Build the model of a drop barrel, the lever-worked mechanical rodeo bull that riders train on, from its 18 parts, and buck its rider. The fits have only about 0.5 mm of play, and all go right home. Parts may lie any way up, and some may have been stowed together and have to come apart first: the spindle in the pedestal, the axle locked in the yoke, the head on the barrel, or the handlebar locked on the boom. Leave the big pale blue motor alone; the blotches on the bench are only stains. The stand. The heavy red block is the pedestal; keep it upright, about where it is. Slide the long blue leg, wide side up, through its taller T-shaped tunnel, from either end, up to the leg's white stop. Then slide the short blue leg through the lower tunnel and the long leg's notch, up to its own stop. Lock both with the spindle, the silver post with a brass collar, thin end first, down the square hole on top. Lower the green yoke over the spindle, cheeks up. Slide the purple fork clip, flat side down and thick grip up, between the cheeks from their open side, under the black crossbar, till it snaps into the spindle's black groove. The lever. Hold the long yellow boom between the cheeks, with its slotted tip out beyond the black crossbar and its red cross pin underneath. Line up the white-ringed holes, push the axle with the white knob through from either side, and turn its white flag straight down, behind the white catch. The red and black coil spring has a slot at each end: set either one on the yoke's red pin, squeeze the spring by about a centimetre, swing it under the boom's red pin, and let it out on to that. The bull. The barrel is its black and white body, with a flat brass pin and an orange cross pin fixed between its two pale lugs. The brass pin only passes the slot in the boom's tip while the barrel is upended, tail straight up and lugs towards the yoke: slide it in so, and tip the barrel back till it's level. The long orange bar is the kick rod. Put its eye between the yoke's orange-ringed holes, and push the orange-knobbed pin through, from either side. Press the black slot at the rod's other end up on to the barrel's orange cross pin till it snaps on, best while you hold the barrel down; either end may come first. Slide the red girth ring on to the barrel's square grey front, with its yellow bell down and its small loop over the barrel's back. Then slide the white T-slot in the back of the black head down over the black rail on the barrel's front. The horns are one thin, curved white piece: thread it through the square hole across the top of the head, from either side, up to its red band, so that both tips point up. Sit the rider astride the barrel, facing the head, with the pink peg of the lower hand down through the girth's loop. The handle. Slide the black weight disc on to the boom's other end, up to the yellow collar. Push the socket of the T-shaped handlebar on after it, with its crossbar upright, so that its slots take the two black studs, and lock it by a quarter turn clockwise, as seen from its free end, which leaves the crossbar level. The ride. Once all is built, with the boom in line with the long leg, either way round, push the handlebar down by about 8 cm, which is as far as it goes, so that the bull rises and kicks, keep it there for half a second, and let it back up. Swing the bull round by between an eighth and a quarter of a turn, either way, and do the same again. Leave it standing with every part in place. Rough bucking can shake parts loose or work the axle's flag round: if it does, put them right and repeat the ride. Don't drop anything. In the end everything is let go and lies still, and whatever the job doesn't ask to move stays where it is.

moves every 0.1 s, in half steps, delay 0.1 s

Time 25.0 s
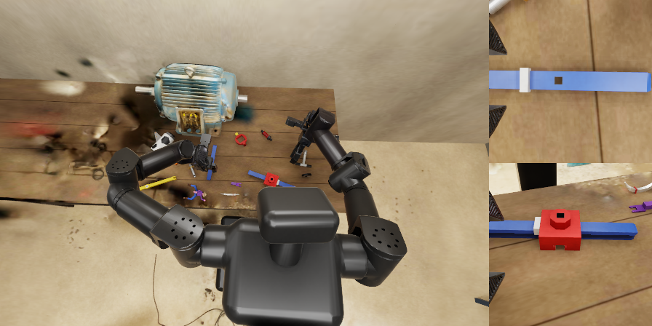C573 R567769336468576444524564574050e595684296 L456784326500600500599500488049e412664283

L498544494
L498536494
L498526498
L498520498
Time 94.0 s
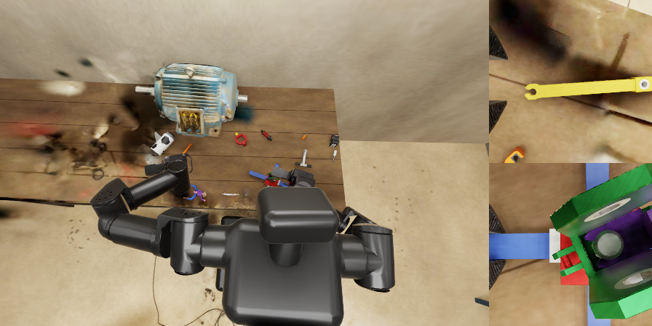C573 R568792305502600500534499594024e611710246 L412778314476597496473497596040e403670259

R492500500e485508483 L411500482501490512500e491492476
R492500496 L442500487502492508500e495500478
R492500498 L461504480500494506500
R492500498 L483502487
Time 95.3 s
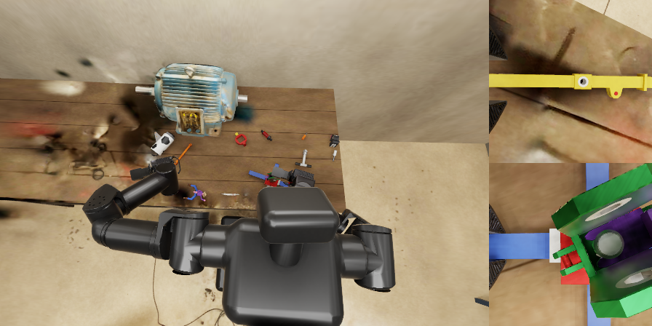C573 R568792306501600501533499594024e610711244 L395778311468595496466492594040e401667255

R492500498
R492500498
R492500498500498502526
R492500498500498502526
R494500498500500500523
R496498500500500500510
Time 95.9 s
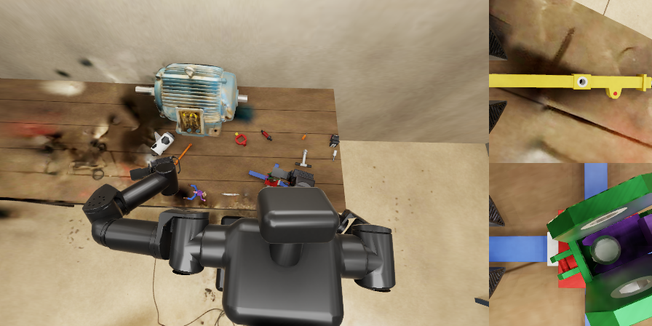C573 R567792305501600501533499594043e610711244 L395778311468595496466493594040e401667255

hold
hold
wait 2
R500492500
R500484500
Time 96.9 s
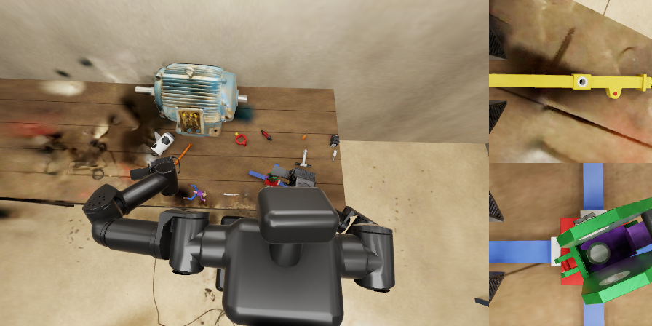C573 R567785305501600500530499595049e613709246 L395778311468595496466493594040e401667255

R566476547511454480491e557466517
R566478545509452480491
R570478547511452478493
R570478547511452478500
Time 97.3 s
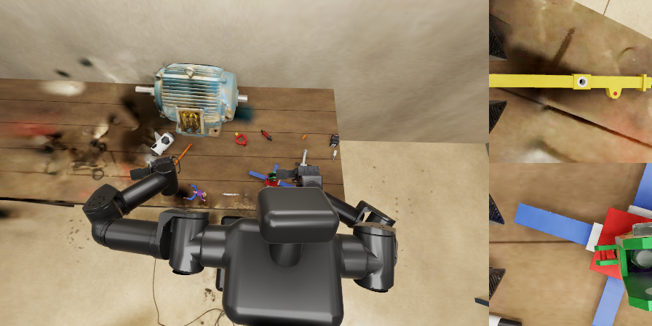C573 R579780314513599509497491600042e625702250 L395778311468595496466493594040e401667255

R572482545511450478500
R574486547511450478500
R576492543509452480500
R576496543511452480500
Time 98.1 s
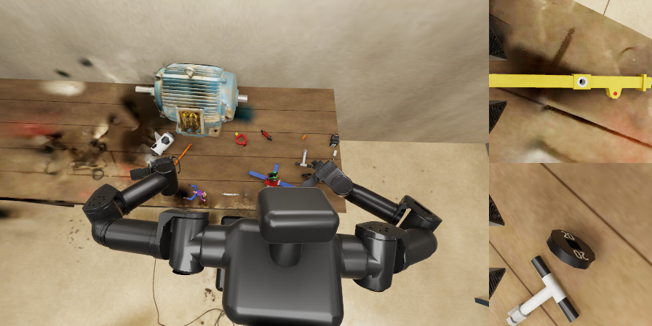C573 R606777333520590539427487568041e645681251 L395778311468595496466493594040e401667255

R582500542509452484500
R582498540507452484500
R582494540509452484500
R581494536507454484500
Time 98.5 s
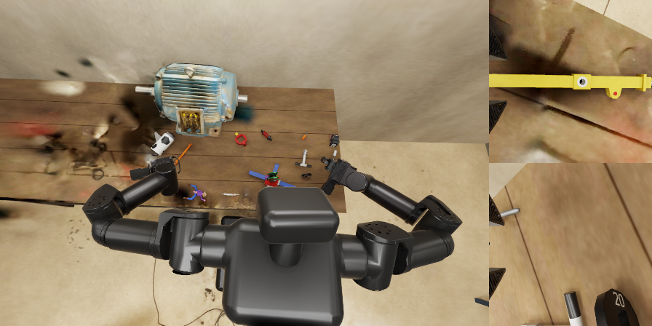C573 R621777341512585551407492535041e651672251 L395778311468595496466493594040e401667255

R569494527505464486500
R557492525504472490500
R537496514500482494500
R528498507500490496500
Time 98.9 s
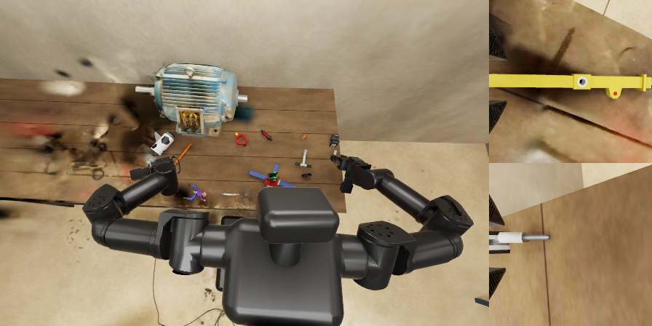C573 R632777347504582556400499509041e653667251 L395778311468595496466493594040e401667255

R512498505500494498500
R508500498
hold
hold
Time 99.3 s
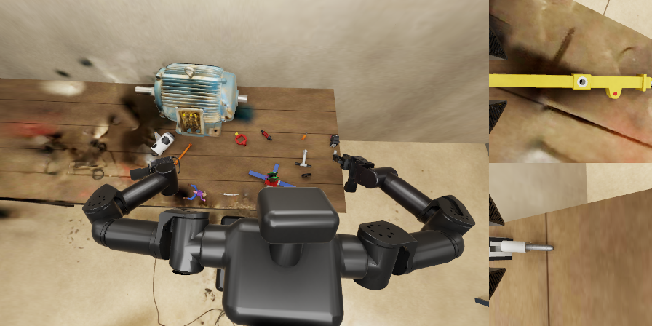C573 R634776347503583556400500506041e653666251 L395778311468595496466493594040e401667255

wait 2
L498502500500506502500
L498502502500512504500
L498506502500528508500
L496508504499540514500
L502512494497548514500
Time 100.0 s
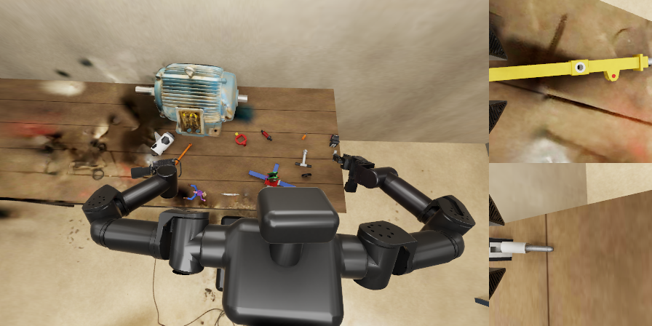C573 R635776347504583556400501506041e653666251 L394778313463593502481490598040e401666255

L515516489495552512500
L506512490497552516500
L498510494499552516500
L503510488497552516500
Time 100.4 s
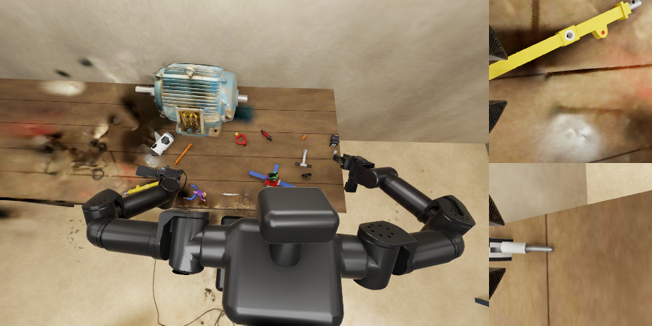C573 R635776347504583556400501506041e653666251 L395780314457588518520490597040e400664253

L505510484495552516500
L509512484497552514500
L500506490499552516500
L499508486497552516500
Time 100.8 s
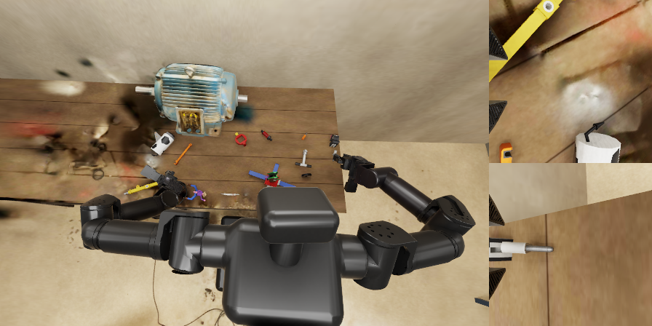C573 R635776347504583556400501506041e653666251 L397780315458582538561494579040e398661250

L501508484497552516500
L501506484497552516500
L501506484497552516500
L499506486497552516500
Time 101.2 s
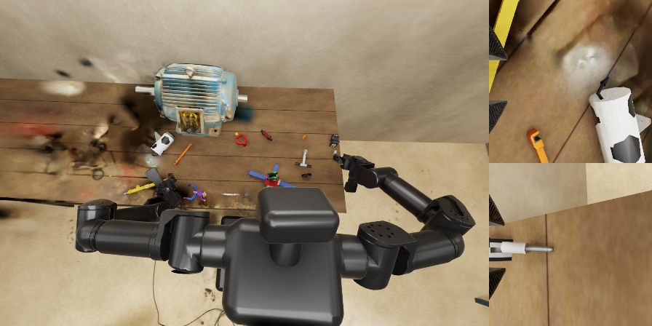C573 R635776347504583556400501506041e653666251 L398781314466578552584501554040e398658249

L499506486497552516500
L501506484497552516500
L501508482497552516500
L501506486497550516500
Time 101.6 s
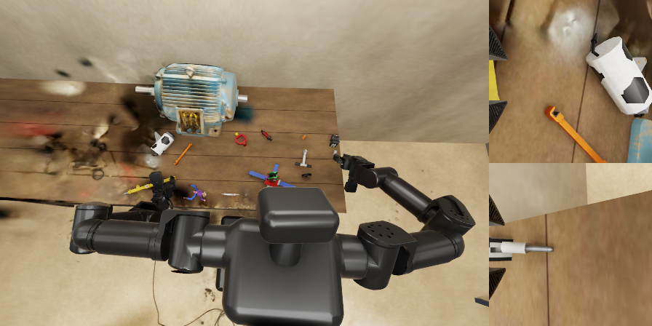C573 R635776347504583556400501506041e653666251 L400781313481575563598511517040e397655248

L500504492497550518500
L500506490497552518500
L499510484497552516500
L501508488497552516500
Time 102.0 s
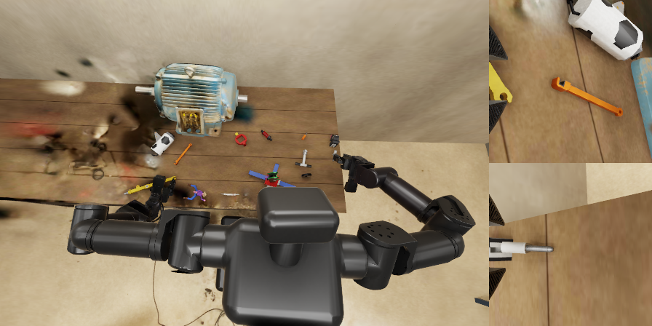C573 R635776347504583556400501506041e653666251 L402782312498574567595523478040e397654247

L504502498499550516500
L502504496499550516500
L496506492497552516500
L502504496497552516500
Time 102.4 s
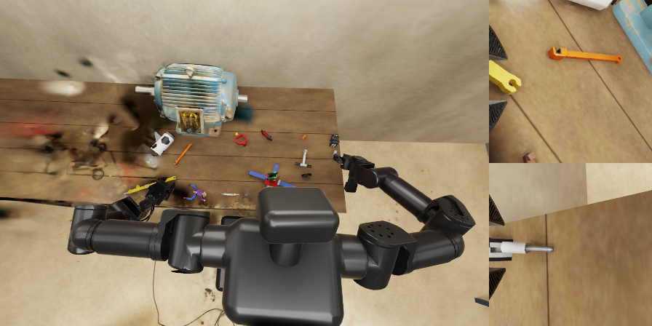C573 R635776347504583556400501506041e653666251 L404783309515577563576532443040e397654248

L510498508501550514500
L508500508499550514500
L500504500497550516500
L502500504499550516500
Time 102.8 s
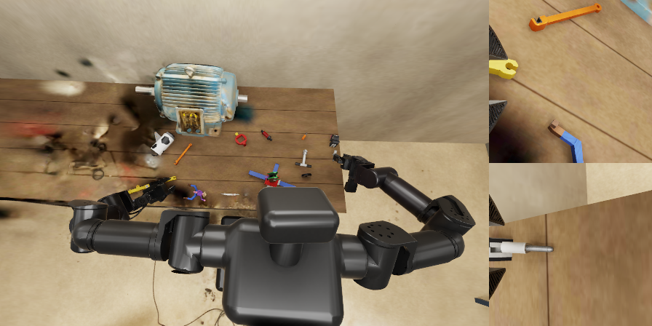C573 R635776347504583556400501506041e653666251 L406784307529580552544536418040e397656249

L510500508499552514500
L508498510499552514500
L502498510499550516500
L502498510499550514500
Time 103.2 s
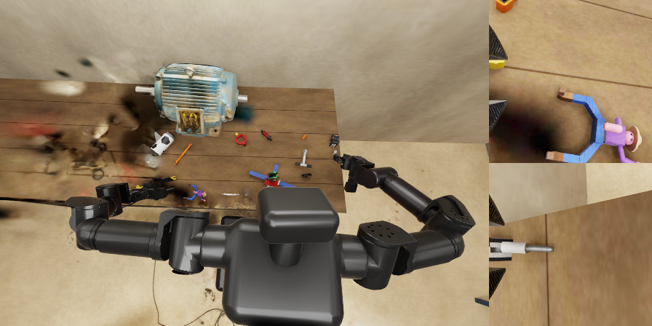C573 R635776347504583556400501506041e653666251 L407785305538586535505536407040e398658251

L507498512499550512500
L507500514499550514500
L507498516499550514500
L505494516497550514500
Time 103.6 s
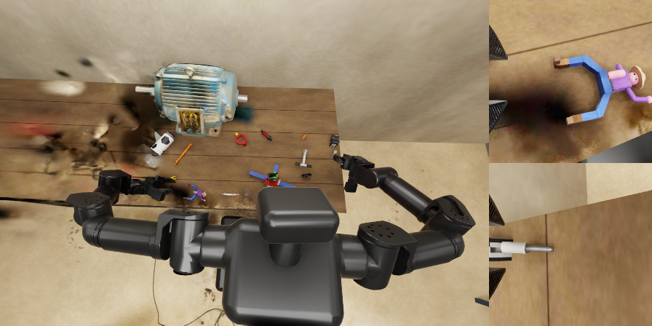C573 R635776347504583556400501506041e653666251 L407785304538591517465531412040e399661255

L503494516497550514500
L507494520497552512500
L509496520498552510500
L507494526498550510500
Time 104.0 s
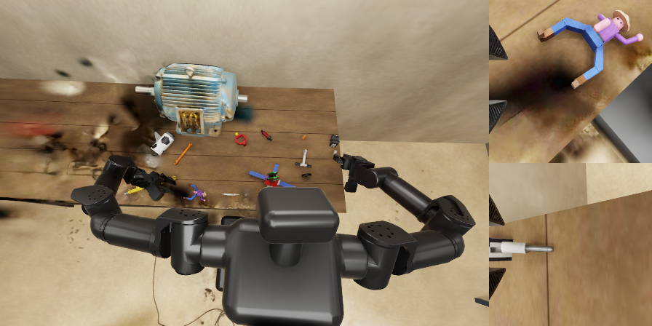C573 R635776347504583556400501506041e653666251 L407785302530595496427520435040e402665262

L501490526497550512500e516502549
L505492522497552512500e516498547
L509492516496554510500
L509492520494554510500
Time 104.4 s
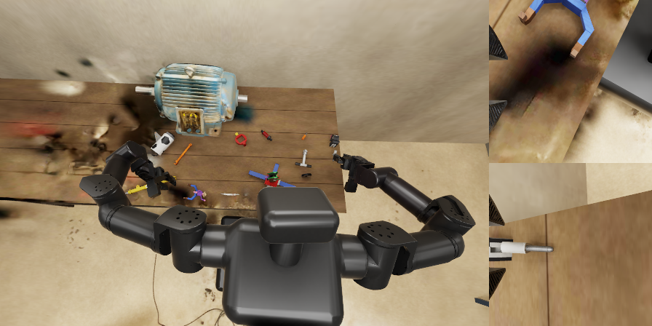C573 R635776347504583556400501506041e653666251 L405784304517597482406510467040e406666270

L501490522493554512500
L503492520495554512500
L505496512494554510500
L504496510492554510500
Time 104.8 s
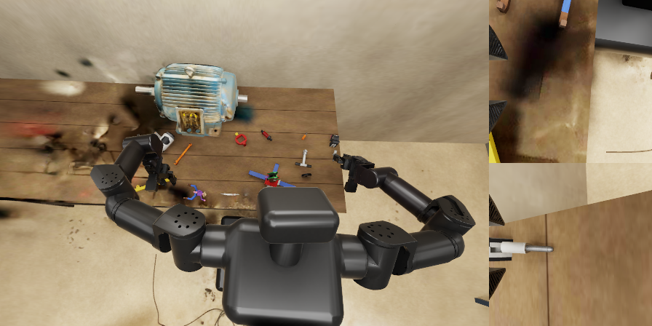C573 R635776347504583556400501506041e653666251 L404783305501596474400501500040e409667276

L501492518491554512500
L501492516491554512500e516486537
L501496512492554510500e514482535
L489490518491556512500
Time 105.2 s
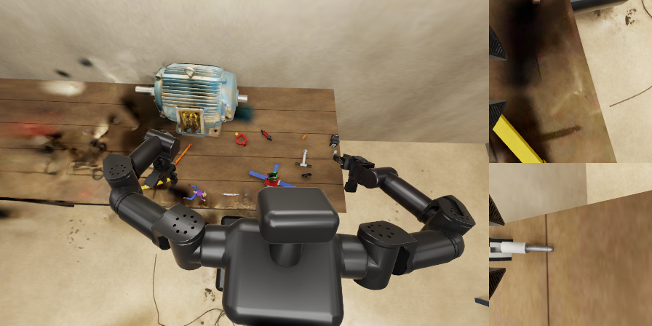C573 R635776347504583556400501506041e653666251 L403782306482594470408494538040e412666281

L495490520491554512500
L497492516489554512500
L495494514489554512500
L493494512489554512500e515478529
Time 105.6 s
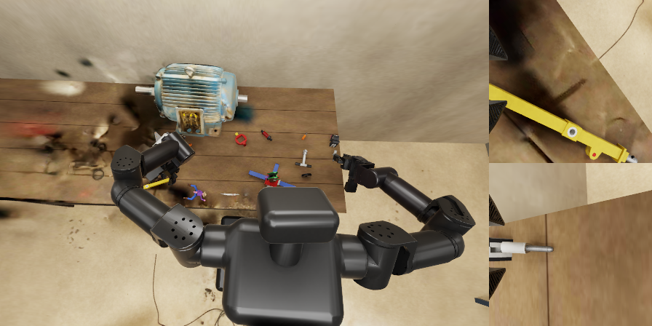C573 R635776347504583556400501506041e653666251 L400780310462589475430490571040e414664286

L496494510490552510500e517474531
L493490518492544510500
L497492516494534508500
L501496512496522504500
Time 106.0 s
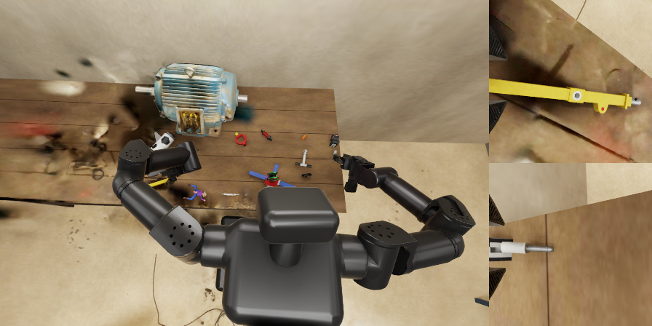C573 R635776347504583556400501506041e653666251 L398779311449584484458492590040e416661290

L502498506498514502500
L500498506500508500500
Le506490508
Le506492508
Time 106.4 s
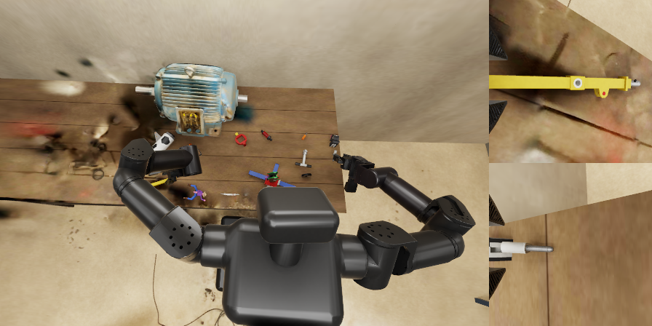C573 R635776347504583556400501506041e653666251 L398779312447584487466493594040e417660292

L500498508
L500500504
L500500502
hold
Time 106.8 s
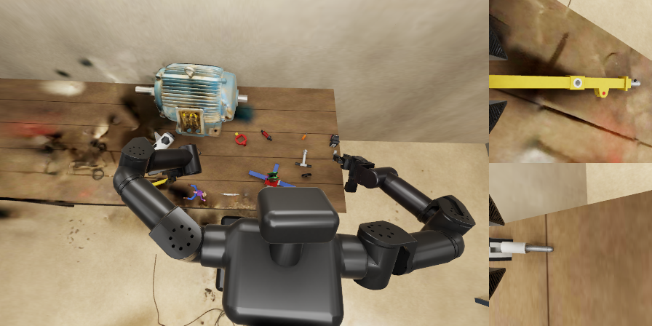C573 R635776347504583556400501506041e653666251 L398779312447584487466493594040e418659293

hold
L488520499496500498500
L476540499494500498500
L466542495494500500500
L472542491
L476534491
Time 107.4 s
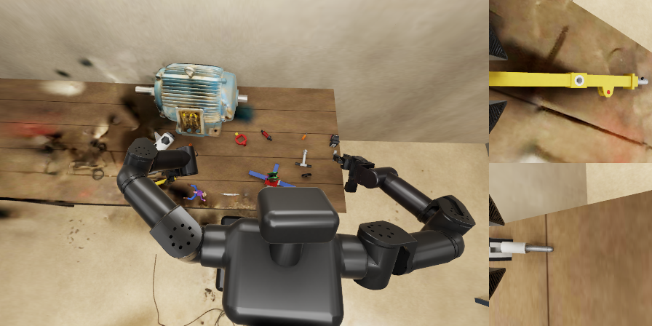C573 R635776347504583556400501506041e653666251 L394786312449584485466496594040e419662293

L480530489
L484522491
L490518494
L496510496498500500461
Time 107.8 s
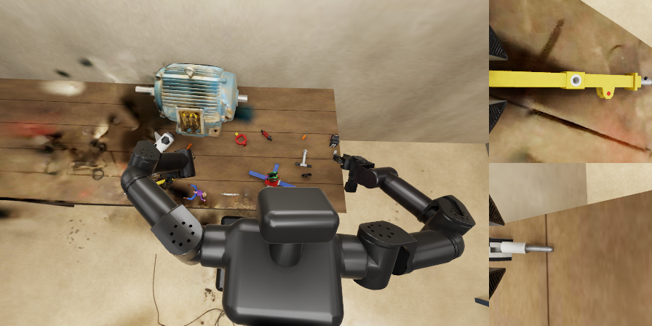C573 R635776347504583556400501506041e653666251 L390792311448584484466497594040e420665293

L500504498498500500461
L500500502500500500471
L500500502500500500485
L500500500500500500485
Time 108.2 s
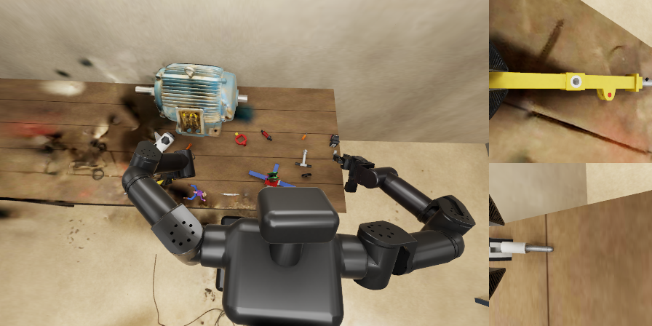C573 R635776347504583556400501506041e653666251 L390792311448584483466497594016e421666293

L500500500500500500485
hold
hold
hold
hold
R500502500
R498502502
hold
hold
R502500500
R504500498
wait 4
R499518514502506500500
R499538528500512502500
R493546530500510502500
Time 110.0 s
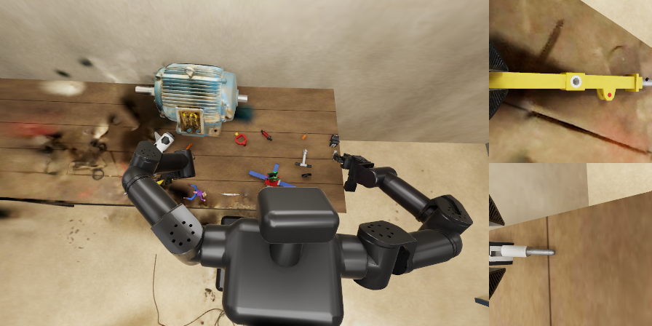C573 R635780350506582556400500510041e651669253 L390792311448584483466497594016e421666293

R497538532500506500500
R501532526
R499528522
R501522514
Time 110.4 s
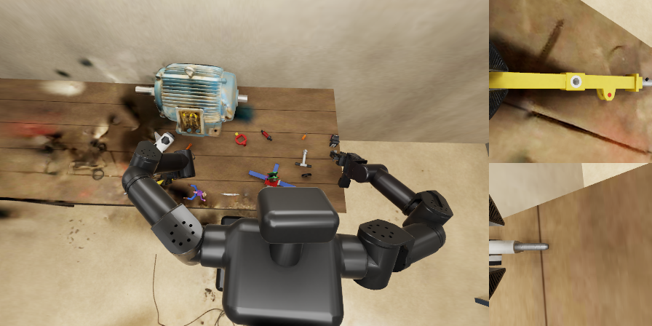C573 R635786355507582556401500512041e647675258 L390792311448584483466497594016e421666293

R498516510
R500508506500500500460
R498502504500500502460
R498500502500500500469
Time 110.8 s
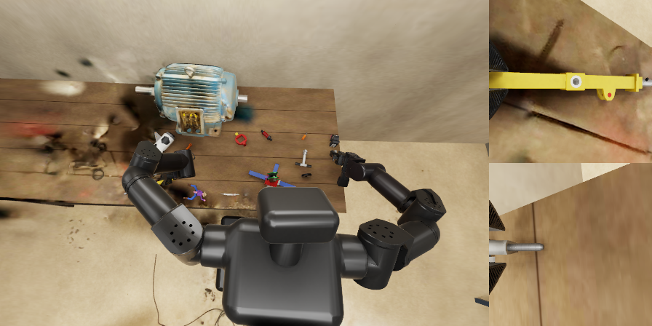C573 R635789356507582556401500512022e645677260 L390792311448584483466497594016e421666293

R498500502500500500487
R496500502500500500487
R496500502500500500487
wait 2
R496500502
hold
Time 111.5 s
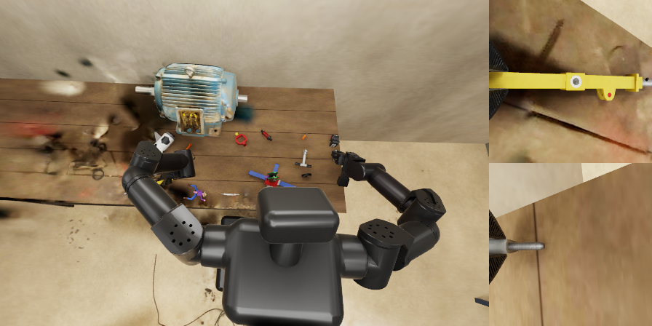C573 R635789356507582556401500512014e645677260 L390792311448584483466497594016e421666293

hold
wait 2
R500492498 L500494500
R500486498 L500486500
R494470502500498504490 L502468500500498498490
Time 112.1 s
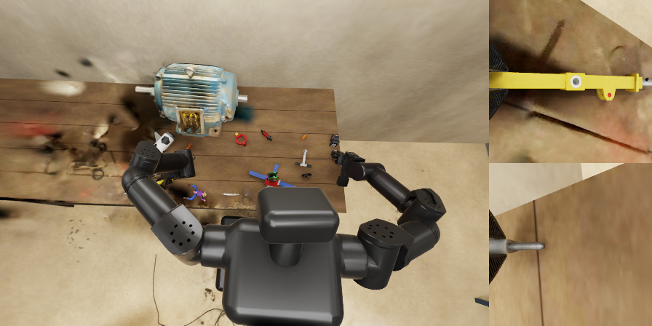C573 R635788356507583556401500512014e645676260 L391791311449584483466498594016e420665293

R486456503498498506490 L506454498500494496490
R436458503489490520490 L544448498499476484490
R386468501483484533490 L580448496495460470490
R366468502482482537490 L594448506500458464490
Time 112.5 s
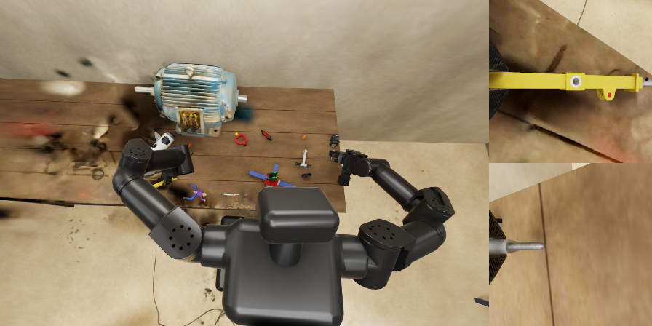C573 R625783354495587550401490508014e647673261 L397783308459587475455504589016e416658291

R366468498480482537490 L590448506500458464490
R372468492480482535490 L588452500500456462490e475462479
R372466494482482535490 L588456502502458462490e475468475
R372466488482482535490 L580460502502460464490
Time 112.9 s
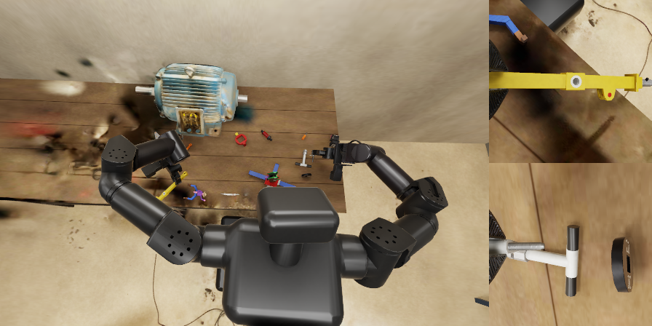C573 R597777351465588533407464498014e642674269 L417774306493594465433522571016e411651287

R372466486481484533490 L582466500500460460490
R375466480481484531490e452522544 L582472498502460458490
R373464480483484533490e446522544 L580476496502460460490
R373460478482486535490 L580480494502462460490
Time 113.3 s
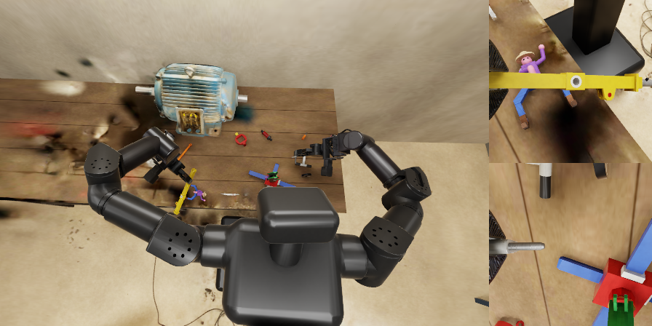C573 R570770346441580514419442494014e634676278 L436767306531590469425543550016e405649279

R377458475481484531490 L582482496504462458490
R387460473483486527490 L582486496504460458490
R395462473485488525490 L580488496502462460490
R445480468491494516490 L580490496502462460490
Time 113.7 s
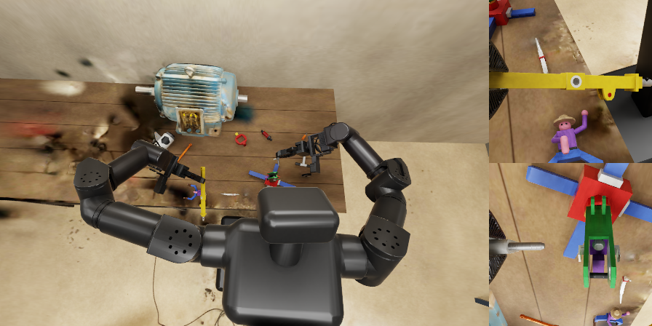C573 R545762340424565497435424495014e624679286 L454763306563576485430565531016e401650269

R485494467 L580490498504460460490
R509504474 L577492489502460462490
R503500484 L579490487500462462490
R500498496 L581488488500462462490
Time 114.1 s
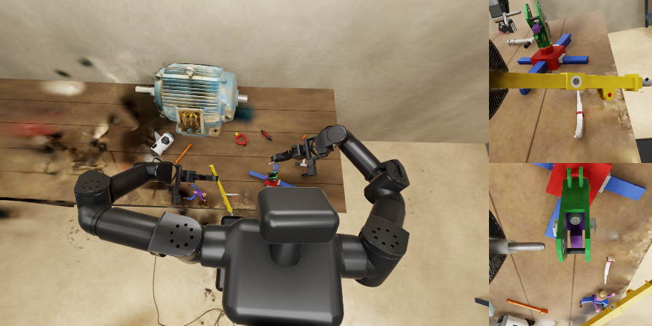C573 R541760334422562494438421495014e624681285 L472760309584554510445582516016e400654264

L581488488500462462490
L583486484500462462490
L583486482500460462490
L585484480498460462490
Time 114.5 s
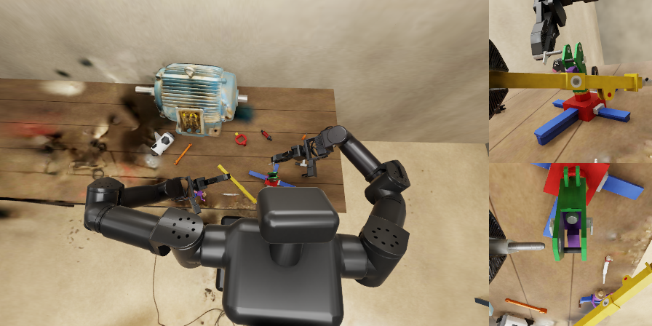C573 R541760334422562494438421495014e624681284 L489754312587525543470595506016e402662264

L589482476496462464490
L591478480498460464490
L591474484500458464490
L593480486497458466490
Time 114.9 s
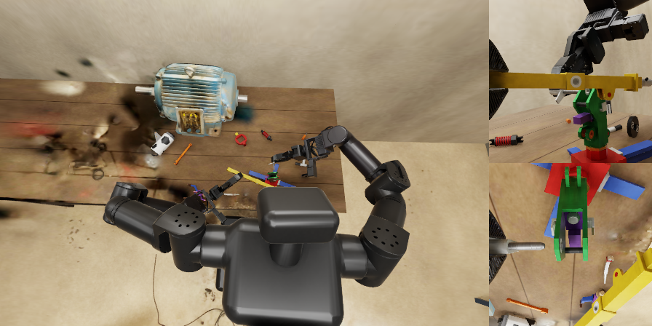C573 R541760334421562495438421495014e624681284 L505749312572503569494600502016e411678266

L591484490495456468490
L584494498495456474490
L576506499495456480490
L546522498496476490490
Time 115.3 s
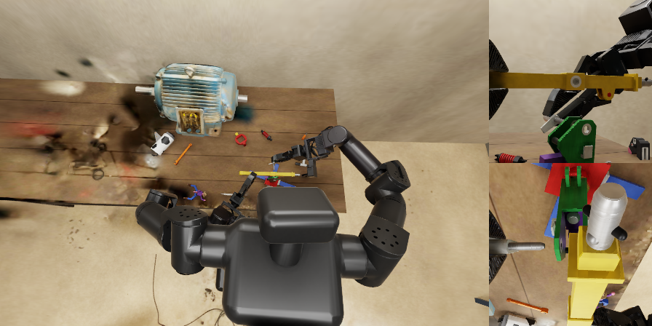C573 R541760334421562495439421496014e624681284 L520748314546493589510599502016e425697263

L522532491496494494490e534526490
L498528500
L502514502
L502506500
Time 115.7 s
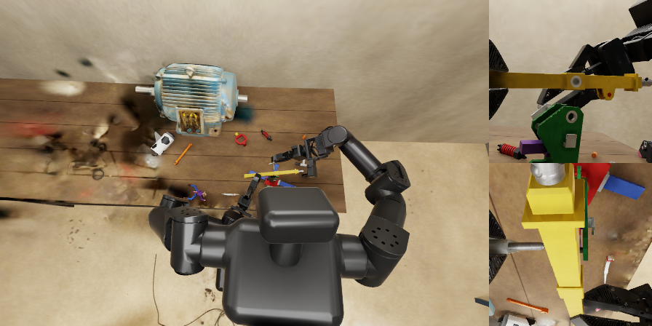C573 R541760334421562495439421496014e624681284 L522752313543494590512599501016e433704260

hold
hold
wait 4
L496510502500500502490
L494520502498500504490
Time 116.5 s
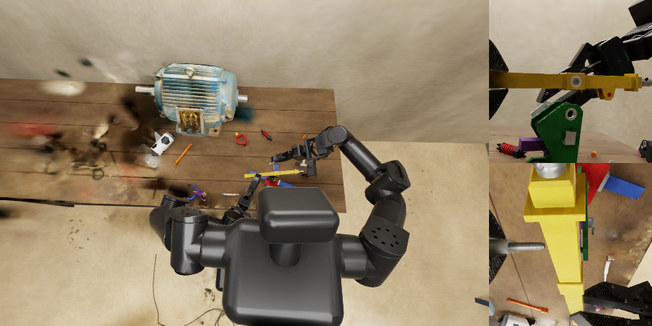C573 R541760334421562495439421496014e624681284 L522753313543494590512599501016e433704260

L496518500
L500514500
L502514500
L500514500
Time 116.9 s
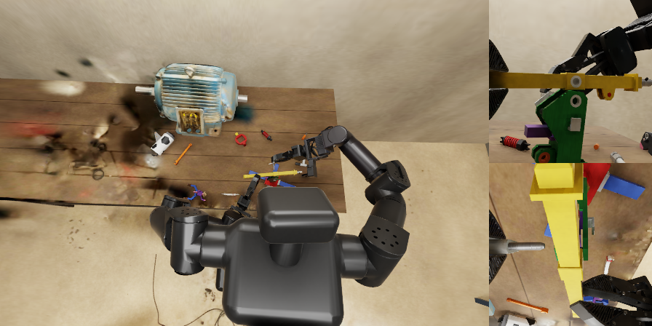C573 R541760334421562495439421496014e624681284 L522757313543495590511599500016e434704260

L500508498
hold
hold
hold
